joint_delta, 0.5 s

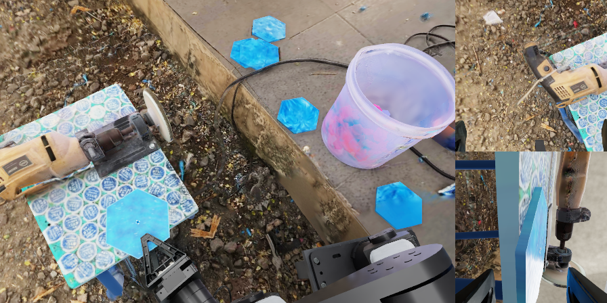R joints 100 122 33 50 68 -54, 125 40 8, 90 37 -23, 21 10 97, 52. L joints 13 78 98 -83 6 10, 282 319 298, 46 -5 -89, -8 -100 1, 98. Camera 57 -5 553, 33 -21 -92, -30 -95 11

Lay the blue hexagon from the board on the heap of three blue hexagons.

R522510499486523522490 L500500500500500500501
